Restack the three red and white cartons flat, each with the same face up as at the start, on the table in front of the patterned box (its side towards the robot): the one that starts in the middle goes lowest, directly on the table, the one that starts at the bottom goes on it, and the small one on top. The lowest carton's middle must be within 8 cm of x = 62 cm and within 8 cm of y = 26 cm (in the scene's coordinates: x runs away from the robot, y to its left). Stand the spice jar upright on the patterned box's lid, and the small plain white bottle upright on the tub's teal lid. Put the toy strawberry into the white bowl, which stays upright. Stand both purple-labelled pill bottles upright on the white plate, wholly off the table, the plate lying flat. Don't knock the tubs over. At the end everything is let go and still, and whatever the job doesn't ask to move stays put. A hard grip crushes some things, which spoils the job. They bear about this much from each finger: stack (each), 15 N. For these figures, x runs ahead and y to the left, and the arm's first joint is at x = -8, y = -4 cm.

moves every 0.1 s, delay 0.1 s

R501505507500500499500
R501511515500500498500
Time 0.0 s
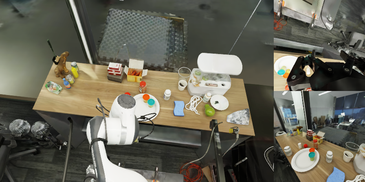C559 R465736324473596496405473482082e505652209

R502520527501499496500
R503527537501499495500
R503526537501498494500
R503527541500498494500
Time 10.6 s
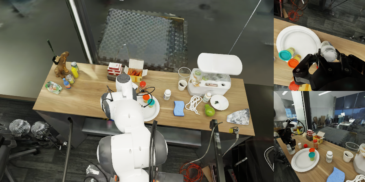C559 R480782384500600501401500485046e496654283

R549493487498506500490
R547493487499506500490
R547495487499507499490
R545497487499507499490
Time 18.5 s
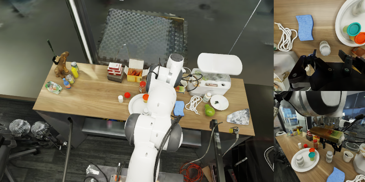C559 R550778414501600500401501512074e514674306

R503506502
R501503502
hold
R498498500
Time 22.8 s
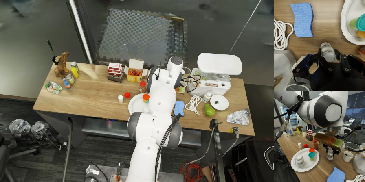C559 R551787420501600503401500511046e516681311

R497483489497500501490
R498484490
R499488492
R500494494
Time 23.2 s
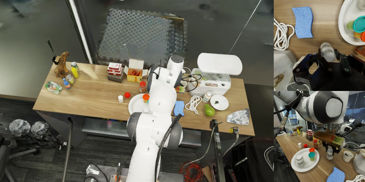C559 R550784418500600501401499511046e516679310

R501500496
R501504497
R501506497
R500504499
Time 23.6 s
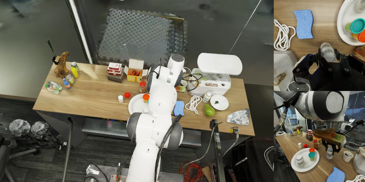C559 R550782417499600500401499512046e516678309

R500502501
R501500502
R501500503
R501500503
R501500503
R501500503
R501500502
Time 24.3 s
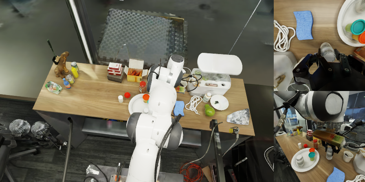C559 R550783417499600499401499511046e516678309

hold
hold
hold
hold
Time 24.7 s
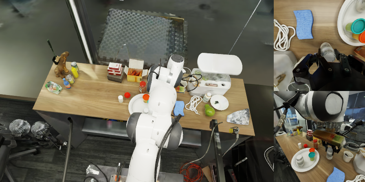C559 R550783417500600500401500511046e515678309

hold
R499491499
R497481498
R484474493500498500490
R472470487499497500490
R467473483498496500490
R460478477498496500490
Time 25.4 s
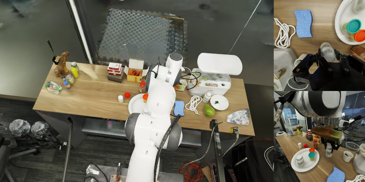C559 R547777418501600502400500509046e514675307

R457483474498496501490
R455486471498496501490
R466489477499497501490
R465490478499497500490
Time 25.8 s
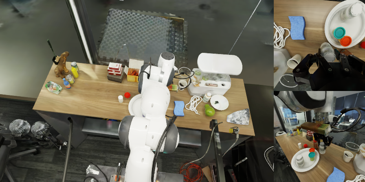C559 R535773412501600500400501504046e509668302

R463489479500497500490
R458489478500496501490
R466490482500497501490
R465489481500497501490
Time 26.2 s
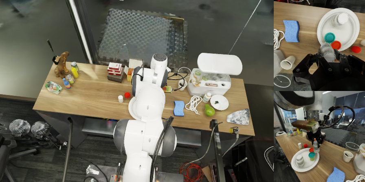C559 R525771407501600499400501500046e506663297

R464488480501497500490
R458488479501496500490
R466489483501497500490
R464491482501497500490
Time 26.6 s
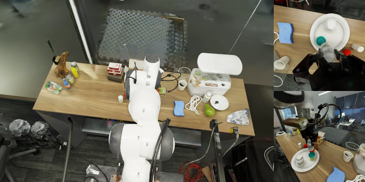C559 R514769403500600499400500496046e503659292

R463493481500496500490
R459495479500496500490
R466510483500497500490
R475525487
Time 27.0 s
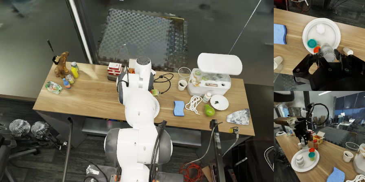C559 R504768398501600499400500492046e500656288

R485536491501499500490
R493531494
R497530499
R498527503
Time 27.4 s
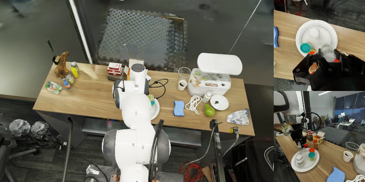C559 R499775394501600500400501490046e499656287

R498526505
R498524506
R498522506
R498516506
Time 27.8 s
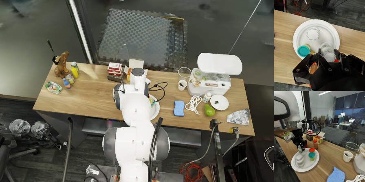C559 R499782393501600500400501490046e499658290

R498513506
R498511506
R498511505
R498512505
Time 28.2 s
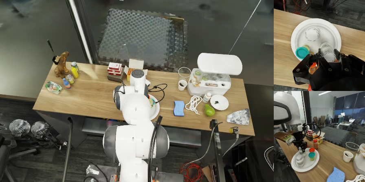C559 R499787393501600500401501490046e499659292

R498512505
R498511505
R498508506
R498505506
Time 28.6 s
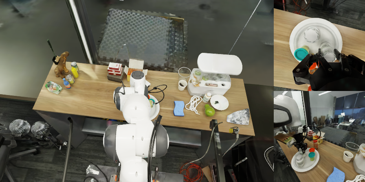C559 R499789393501600500401501490046e499660293

R498503506
R498503506
R498503506
R498503506
R498503505
R498503505
R499503504
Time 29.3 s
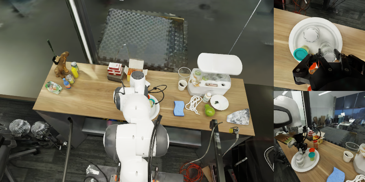C559 R499790394501600500400501490046e499660293

R499503503
R500503502
R500503501
R500502501
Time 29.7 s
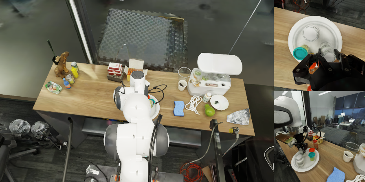C559 R498790394500600500400501490046e499661294

R500502500
R500502500
R500502500
R500502500
R500502500
R500502499
R500502499
R500502499499500500518
R500502499499500500518
R500502499499500500518
R500501499499500500512
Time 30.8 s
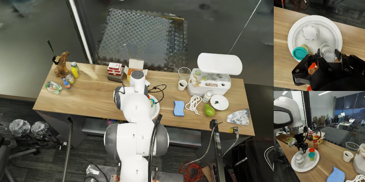C559 R498791395500600500400500491055e499661295

R501497499
R501493499
R501493498
R501494497
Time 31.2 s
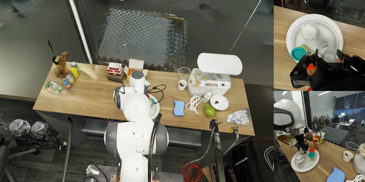C559 R498792396500600500400500490063e499662296

R501495496
R501495495
R501496495
R501497494
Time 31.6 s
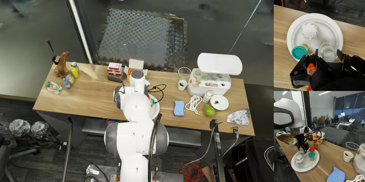C559 R498791396500600500400500491063e499662295

R501489494
R500480495
R499462497
R497447498500501500500
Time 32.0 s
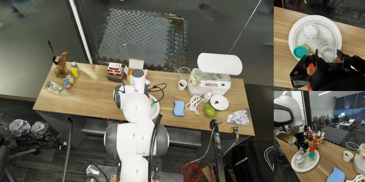C559 R498788395500600499400500491063e499660294

R484453505500508500500
R470464512500514500500
R468482514500514500500
R461500518500516500500
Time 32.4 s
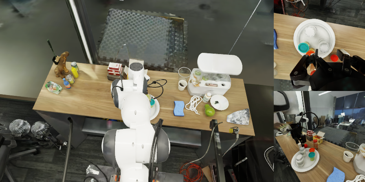C559 R495774396500600500400500499063e498657288

R460511521499519500500
R466514521499517500500
R464517525499518500500
R463518527499519500500
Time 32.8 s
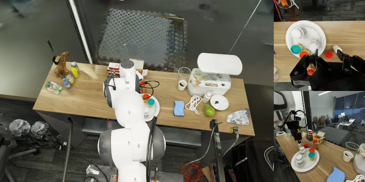C559 R484773398500600500401500516063e495658289

R467517526499517500500
R470520524499515500500
R475522522499512500500
R480523520499510500500
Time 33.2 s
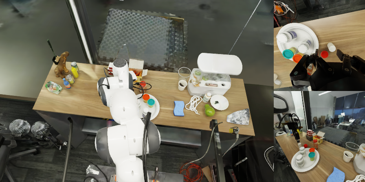C559 R474776402500600500405500532063e492661294

R483522518499509500500
R485519516500507500500
R489518514500505500500
R491517513
